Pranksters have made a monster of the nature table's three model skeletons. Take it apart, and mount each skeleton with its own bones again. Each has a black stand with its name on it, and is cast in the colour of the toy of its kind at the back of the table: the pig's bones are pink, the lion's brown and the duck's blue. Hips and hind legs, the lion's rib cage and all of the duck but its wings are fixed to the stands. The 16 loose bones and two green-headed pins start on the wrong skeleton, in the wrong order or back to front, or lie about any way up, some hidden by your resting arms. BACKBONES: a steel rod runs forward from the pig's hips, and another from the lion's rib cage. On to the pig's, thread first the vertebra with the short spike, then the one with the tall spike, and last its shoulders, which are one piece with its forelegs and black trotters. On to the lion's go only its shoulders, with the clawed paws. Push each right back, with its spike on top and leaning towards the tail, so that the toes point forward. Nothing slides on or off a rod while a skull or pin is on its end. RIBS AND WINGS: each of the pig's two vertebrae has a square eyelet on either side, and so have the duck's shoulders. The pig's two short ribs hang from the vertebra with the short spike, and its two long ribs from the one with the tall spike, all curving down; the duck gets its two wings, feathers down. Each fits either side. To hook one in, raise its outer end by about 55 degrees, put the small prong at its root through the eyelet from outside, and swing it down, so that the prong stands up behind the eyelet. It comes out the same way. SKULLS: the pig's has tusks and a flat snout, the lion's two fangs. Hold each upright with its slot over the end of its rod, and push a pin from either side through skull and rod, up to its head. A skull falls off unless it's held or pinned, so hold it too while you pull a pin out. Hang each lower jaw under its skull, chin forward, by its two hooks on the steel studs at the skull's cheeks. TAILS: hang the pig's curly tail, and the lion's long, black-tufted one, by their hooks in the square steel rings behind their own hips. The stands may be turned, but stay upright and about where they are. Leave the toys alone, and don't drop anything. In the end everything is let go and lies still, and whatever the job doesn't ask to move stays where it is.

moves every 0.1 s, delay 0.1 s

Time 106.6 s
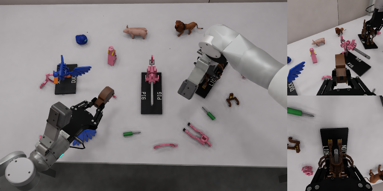C567 R551690353512598517419500558028e583595276 L467670321556526579582500442021e373624219

hold
hold
hold
R500500500499500500514
R500500500499500500512
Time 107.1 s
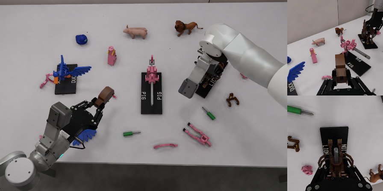C567 R552690353512598516418500558028e583595276 L467670321556526579582500442021e373624219

R501500501500500500510
R499500500
hold
hold
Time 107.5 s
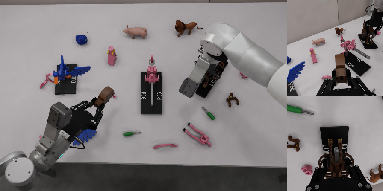C567 R552690353512598516419500558038e583595276 L467670321556526579582500442021e373624219

hold
R498488497
R497476495
R497467495501502503483
R497466493500504505483
R501474489500511511490
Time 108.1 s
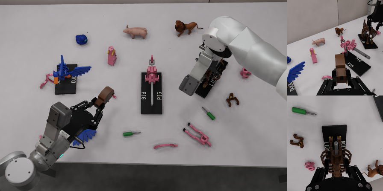C567 R551681351510598515420499560028e586591273 L467670321556526579582500442021e373624219

R503483486500516517500
R508488483499519520500
R507488482499520521500
R507487481499521521500e538502470
